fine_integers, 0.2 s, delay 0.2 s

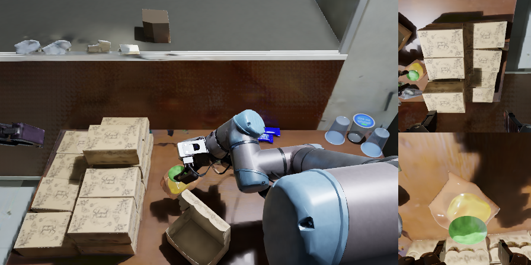R 549 79 94, 11 63 -77, -98 17 1, 72. L 374 360 425, 50 -2 -87, 2 100 -1, 88. Camera -1 3 862, 68 2 -74, 1 -100 -1
54892,7889,9429,-16335,19506,6010,7195,37397,36026,42482,241,26177,-215,8755

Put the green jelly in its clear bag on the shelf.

55434,8974,7009,-16354,19501,5997,7217,37398,36029,42486,240,26176,-214,8758
